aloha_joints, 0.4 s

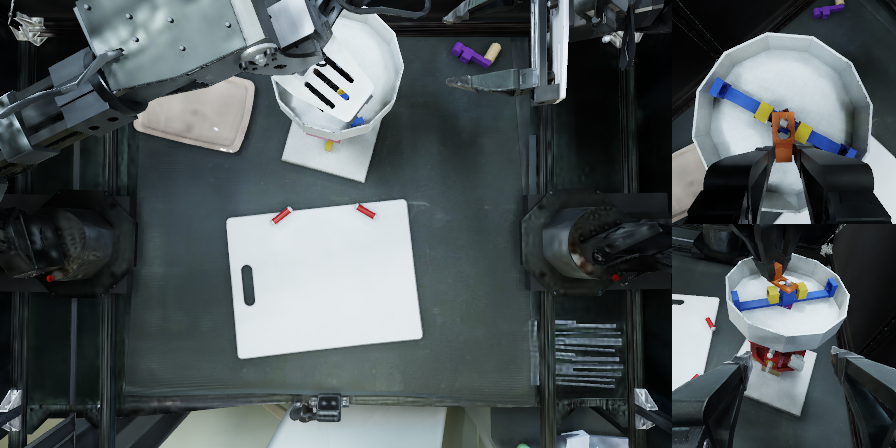R joints -66 -16 31 76 63 -107, 230 -151 299, -3 94 -35, 98 9 15, 61. L joints 20 19 -32 11 84 -30, 207 5 271, 27 -22 -94, -65 -76 0, 15. Camera 15 -8 701, 3 -1 -100, 0 -100 1
[0.350, 0.329, -0.553, 0.188, 1.461, -0.532, 0.24, -1.153, -0.285, 0.546, 1.318, 1.103, -1.872, 0.99]

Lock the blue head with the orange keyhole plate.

[0.357, 0.336, -0.593, 0.184, 1.492, -0.525, 0.51, -1.122, -0.245, 0.426, 1.177, 1.215, -2.034, 0.87]
